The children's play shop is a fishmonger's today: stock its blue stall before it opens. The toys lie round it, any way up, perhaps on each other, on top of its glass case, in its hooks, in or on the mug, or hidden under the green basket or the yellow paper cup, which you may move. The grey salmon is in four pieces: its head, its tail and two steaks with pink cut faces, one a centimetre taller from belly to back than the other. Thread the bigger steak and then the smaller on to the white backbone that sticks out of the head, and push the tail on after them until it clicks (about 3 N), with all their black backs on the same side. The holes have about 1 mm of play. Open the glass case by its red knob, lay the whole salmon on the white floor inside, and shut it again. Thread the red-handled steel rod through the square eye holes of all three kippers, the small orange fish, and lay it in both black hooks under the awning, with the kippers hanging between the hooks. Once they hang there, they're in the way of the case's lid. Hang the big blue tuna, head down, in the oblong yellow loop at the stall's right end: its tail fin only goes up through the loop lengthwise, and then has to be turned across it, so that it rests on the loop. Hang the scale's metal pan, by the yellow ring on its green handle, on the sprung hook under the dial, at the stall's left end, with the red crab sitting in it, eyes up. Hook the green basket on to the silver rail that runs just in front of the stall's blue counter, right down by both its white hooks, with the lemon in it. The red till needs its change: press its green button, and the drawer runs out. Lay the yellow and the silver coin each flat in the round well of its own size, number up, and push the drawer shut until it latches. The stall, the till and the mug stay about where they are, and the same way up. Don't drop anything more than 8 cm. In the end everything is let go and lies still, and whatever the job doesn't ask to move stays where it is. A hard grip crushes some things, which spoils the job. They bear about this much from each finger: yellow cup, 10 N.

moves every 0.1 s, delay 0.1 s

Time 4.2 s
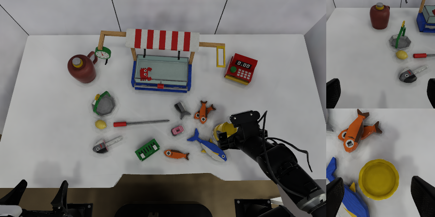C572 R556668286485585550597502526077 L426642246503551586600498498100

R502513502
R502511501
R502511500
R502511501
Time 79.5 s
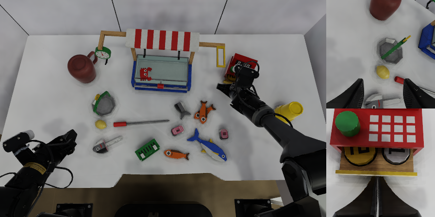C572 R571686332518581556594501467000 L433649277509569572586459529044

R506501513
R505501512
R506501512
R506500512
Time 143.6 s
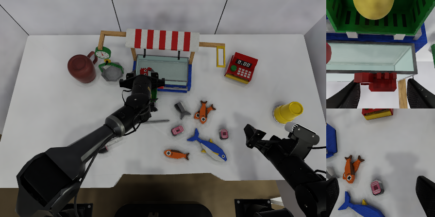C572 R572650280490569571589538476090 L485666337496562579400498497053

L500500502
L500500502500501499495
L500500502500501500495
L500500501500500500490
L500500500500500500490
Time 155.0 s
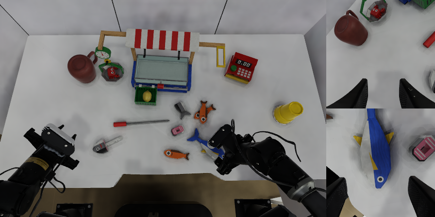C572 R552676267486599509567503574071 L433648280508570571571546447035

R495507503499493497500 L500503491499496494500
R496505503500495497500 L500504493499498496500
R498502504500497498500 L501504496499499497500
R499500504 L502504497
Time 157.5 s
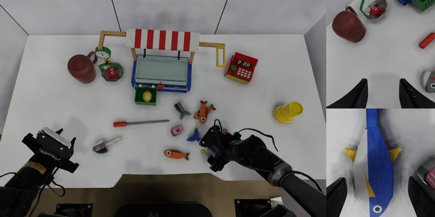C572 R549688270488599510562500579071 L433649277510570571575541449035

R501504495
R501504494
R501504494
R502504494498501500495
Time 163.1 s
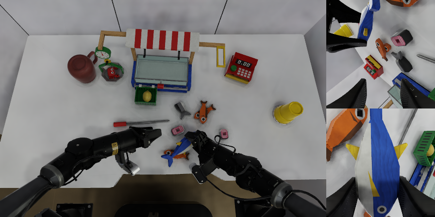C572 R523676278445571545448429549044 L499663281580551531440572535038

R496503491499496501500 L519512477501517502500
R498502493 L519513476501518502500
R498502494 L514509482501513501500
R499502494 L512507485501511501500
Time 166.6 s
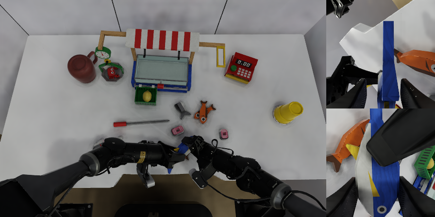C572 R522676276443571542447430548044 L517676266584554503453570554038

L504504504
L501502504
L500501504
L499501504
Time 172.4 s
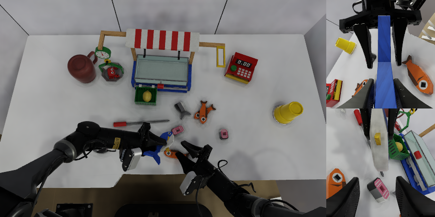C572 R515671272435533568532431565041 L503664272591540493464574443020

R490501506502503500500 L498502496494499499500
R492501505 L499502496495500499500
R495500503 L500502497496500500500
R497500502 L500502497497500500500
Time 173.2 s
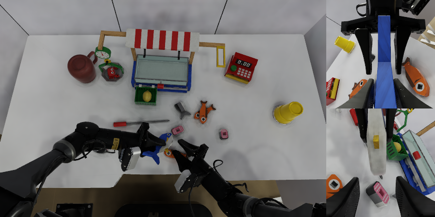C572 R513672274437533570534430563041 L503665271592539493464571440020

hold
hold
hold
hold
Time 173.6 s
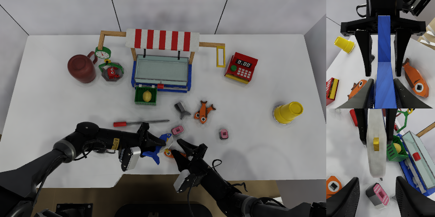C572 R513672274437532570534430562041 L503665271592539492465571439020

R495502506500499501500
R490504512501498501500
R490503511
R490502510
R491502509
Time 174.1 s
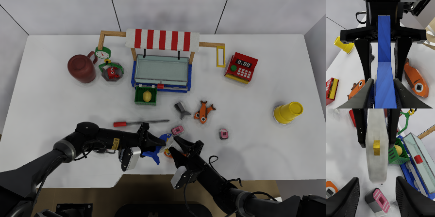C572 R510673277436531570533429562041 L503665271592539492464571439020

R491503509
R492502508
R495502505
R496502505
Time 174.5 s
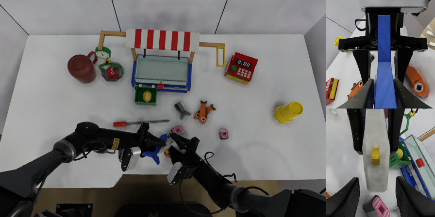C572 R507674280435531570533429562041 L503665271592539492464571439020

R496503505
R495503506500499501500
R495502506
R497501504
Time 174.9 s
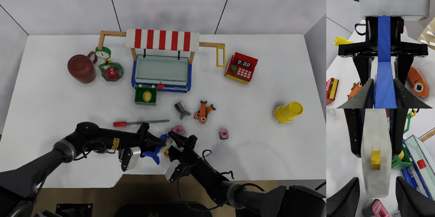C572 R506675281435531570533429562041 L503665271592539492464571439020

R498500502
hold
hold
R500499501499500501495
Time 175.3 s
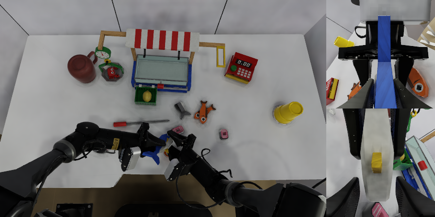C572 R505675282435531569533429562041 L503665271592539492464571439020

R500499501499500501495
R500500500499500500490
R500500500500500500490
R500500500500500500490
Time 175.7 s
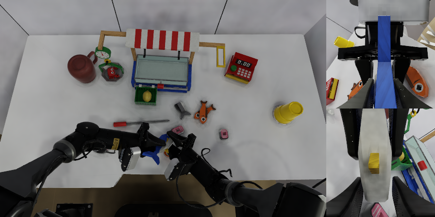C572 R505675282435531569533429562030 L503665271592539492464571439020

R500500500500500500490
R500500500500500500490
R500500500500500500490
R500500500500500500490
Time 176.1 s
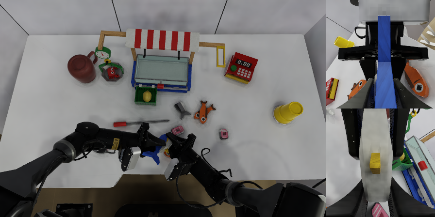C572 R505675282435531569533429562020 L503665271592539492464571439020

R500500500500500500495
R500500500500500500495
R500500500500500500495
R500500500500500500505
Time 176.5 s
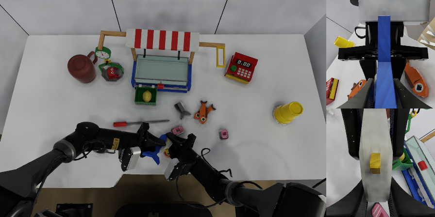C572 R505675282435531569533429562020 L503665271592539492464571439020

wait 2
L500501500500500500514
L500501500500500500512
L500501500500500500507
hold
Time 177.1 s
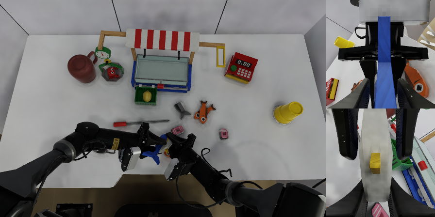C572 R505675282435531569533429562020 L503665271592539492464571439031

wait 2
L488495501
L475490503
L469489505502496500500
L470490506504492499500
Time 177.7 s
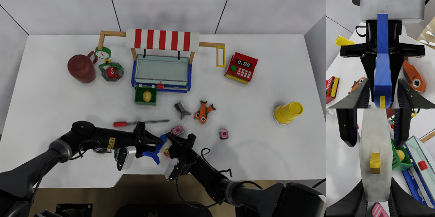C572 R505675282435531569533429562020 L497663272592539494465571439031

L474496508507485501500
L476500511509481502500
L475504516510477504500
L473506519509475506500
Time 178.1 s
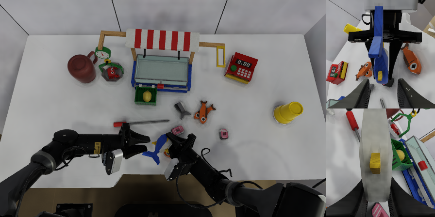C572 R505675282435531569533429562020 L489663274591540512475575439031

L470507519508474506500
L468507518506474506500
R513494502498504505500 L466507517504474506500
R525488504497509510500 L465507516503474506500
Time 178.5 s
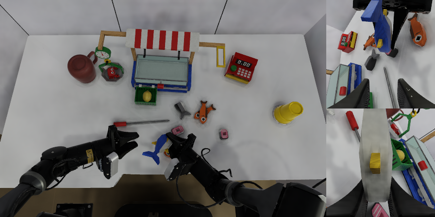C572 R505675282435531570534430563020 L479665278581544538487577438031

R537486508496513514500 L464507515501474506500
R543485512496516515500 L464506514500475505500
R535489511497513512500 L472504511500481503500
R535492513496514511500 L472503510500482503500
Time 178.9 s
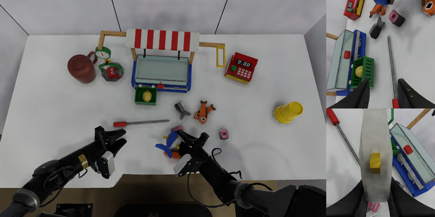C572 R516672285442526577552439560020 L469668281566548557498577436031

R538495516496515511500 L469502510499480503500
R532496513497512509500 L474501508499483502500
R534498515496513510500 L472501508498481501500
R536499517495515510500 L469500508498480501500
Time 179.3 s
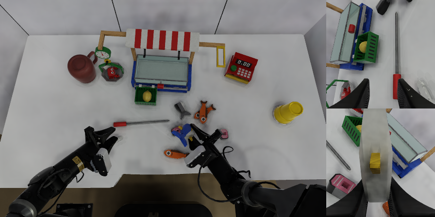C572 R526671290451526583565448555020 L461668283554550567509576436031

R529499513496512509500 L474500507498484501500
R529499515497513509500 L473499506497483500500
R533500519497514510500 L470498506496481499500
R528500516497512508500 L475498505497483499500
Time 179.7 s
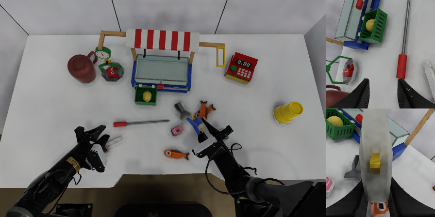C572 R536671296462526589578458546020 L453668285541552575520575437031

R528502519497513508500 L474497504496482498500
R527505523496514509500 L471494504496480498500
R522505520496511508500 L477494502496484498500
R523508523495512508500 L478491502496484497500
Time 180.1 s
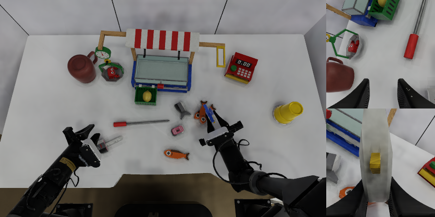C572 R545672303473526593588467534020 L444668286526556579535571438031

R525510527495513508500 L478487503496483496500
R521509524495512507500 L481487503497485496500
R520510527495512508500 L482486501496485494500
R521511530495513509500 L482484499495484493500
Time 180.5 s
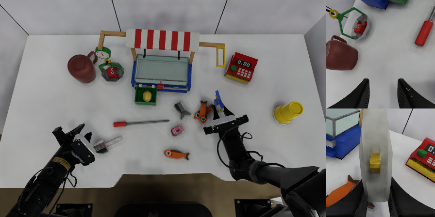C572 R551674311483528594594476524020 L439666286517559579546566441031

R520511530495513508500 L483483498495484493500
R519512532495513508500 L485481495494485492500
R516513535495513509500 L488479493494486491500
R515513536496513509500 L491478492494488491500
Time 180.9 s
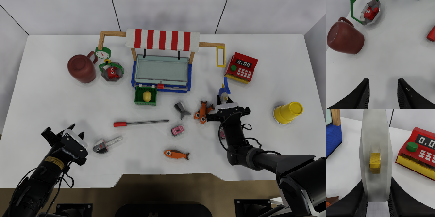C572 R556678322494532595598486511020 L433661284508563577561558446031

R511509525497509506500 L495483494496492493500
R507508521497507505500 L498484492496495494500
R503507519498506505500 L499483490496496495500
R501507519498505505500 L500481490496496495500
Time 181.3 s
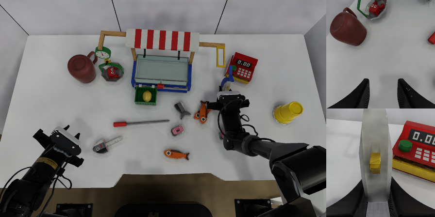C572 R558680331500534594600493503020 L433657282508567574569550448031

R501506516498505504500 L500483491497496495500
R502506513498504503500 L501485492497497495500
R502505511498504503500 L501487493498498495500
R502504510498503502500 L501488494499498496500
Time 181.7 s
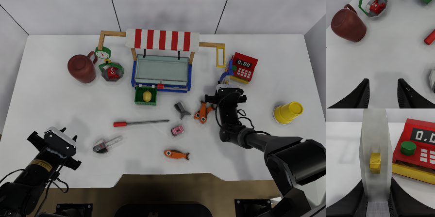C572 R558682336503536593600497498020 L433653279509569572573545448031

R501504509499503502500 L501489495499499497500
R501504509499503502500 L500488496499498497500
R502504508499503502500 L500488496499498497500
R501502506 L500490497
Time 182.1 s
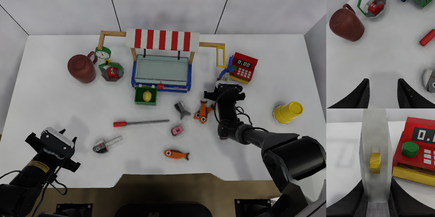C572 R558683339504536593600499496020 L433651278510571570574542448031

R502502503 L500492498
R502501501 L499494499
R502501500 L499494499
L499494499
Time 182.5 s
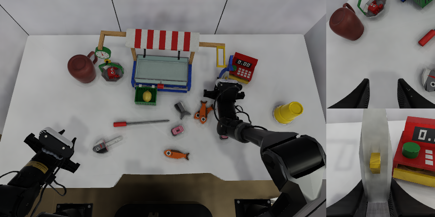C572 R558683339505537593600500495020 L433651277510571570575541448031

L500494499
L500495500
L499497500
hold
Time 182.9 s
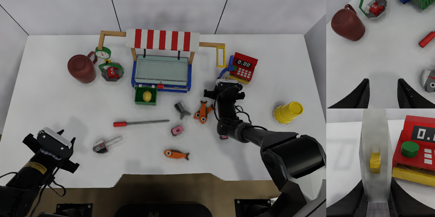C572 R558683339505537593600500494020 L433649277510570571576541449031

hold
hold
hold
R492500503
R485500506502501500500
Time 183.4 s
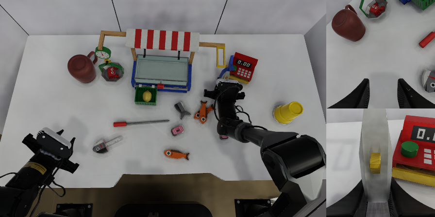C572 R558683340506537593600501494020 L433649277510570571576541449031

R486501505
R484501504
R486498504
R487496505
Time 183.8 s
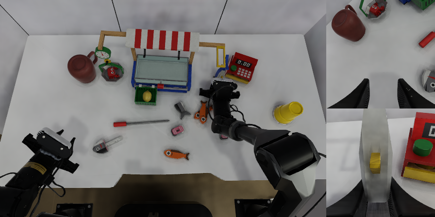C572 R554685341507537593600501492020 L433649277510570571575541449031

R489497504
R492498502
R492499502
R491498502
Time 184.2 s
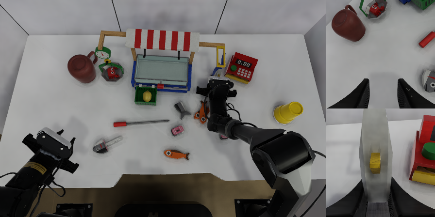C572 R552684342507536593600501492020 L433649277510570571575541449031

R489498503
R490498502
R493499501
R495500500
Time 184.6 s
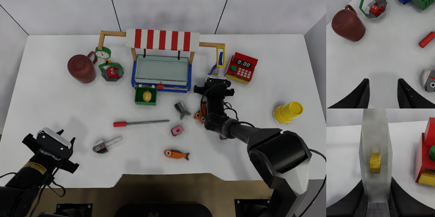C572 R549684343507536593600501492020 L433649277510570571575541449031

R496500500
R496500499
R496500499
R496500499
R497500499
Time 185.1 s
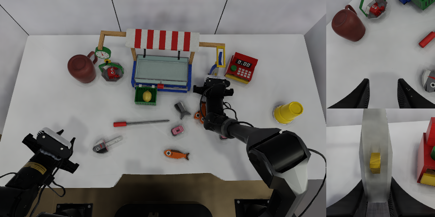C572 R549684343507536593600501492020 L433649277510570571575541449031

hold
hold
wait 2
R500494500
R500488501
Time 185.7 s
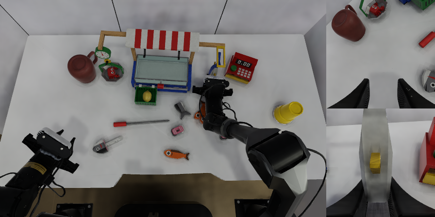C572 R548684343507536593600500493020 L433649277510570571575541449031

R500483500
R500478500
R499475501
R499476500
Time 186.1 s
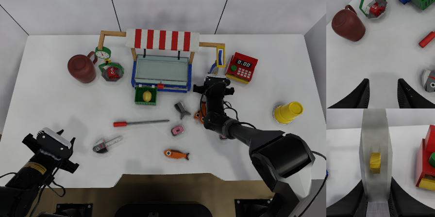C572 R549680343507536593600499493020 L433649277510570571575541449031

R499476500
R499477500
R499483499500492501500
R499489498500485500500
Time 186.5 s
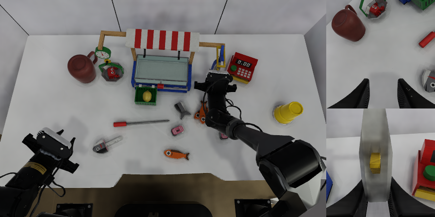C572 R548673343506535593600499494020 L433649277510570571575541449031

R499495496500480500500
R499500495499479499500
R498500494499479500500
R497500493499480500500
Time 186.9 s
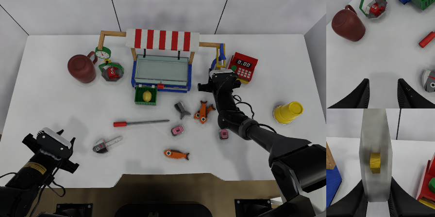C572 R548672343485535592599499516020 L433649277510570571575541449031

R497499493499480500500
R498500492499481499500
R499500492499480499500
R499500492499480499500
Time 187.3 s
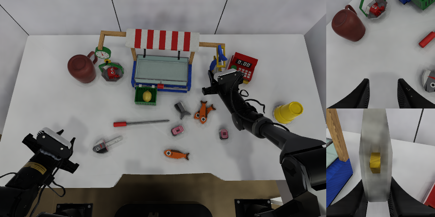C572 R547673342466536587593498537020 L433649277510570571575541449031

R499498493499479500500
R497496495500478500500
R497496497501477500500
R498498496500477500500
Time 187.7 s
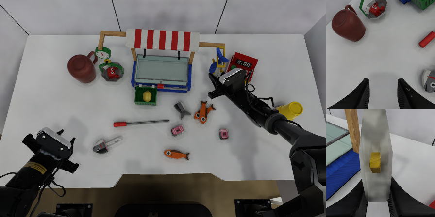C572 R547672340446537576581498559020 L433649277510570571575541449031

R498499496499477500500
R499499495499477500500
R499500495499477500500
R499500495499476500500
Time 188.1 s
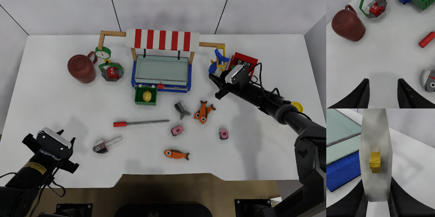C572 R547672339429537560563497578020 L433649277510570571575541449031

R499500495498476500500
R499500494498477500500
R500502495498484500500
R500503496499492500500
